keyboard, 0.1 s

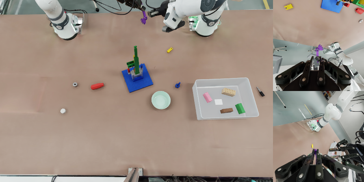R 8 693 749, 77 64 -4, 51 -65 -56, 8. L 56 667 694, -53 65 55, -81 -18 -56, 23. Camera 1022, -3 94 35, 100 4 0

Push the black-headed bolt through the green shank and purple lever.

R> a1 f3 s7 i2 e2 j1 x8 L> f3 s8 k1 e1 j1 x1
